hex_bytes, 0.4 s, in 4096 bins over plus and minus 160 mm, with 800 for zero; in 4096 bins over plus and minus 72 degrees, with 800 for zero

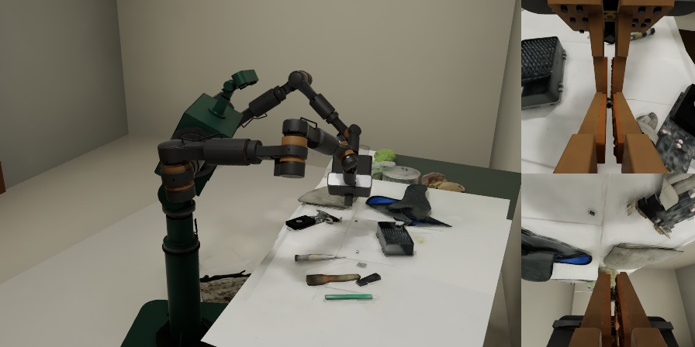R 310 702 1683, 15 69 71, -98 1 20, 3. L 315 692 1706, -16 58 -80, -98 0 20, 3. Base. Head -14 62. Camera 820, 0 34 94, 100 0 0

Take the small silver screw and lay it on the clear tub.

800800800800800800CFA800800800800800800FFF800800800800800
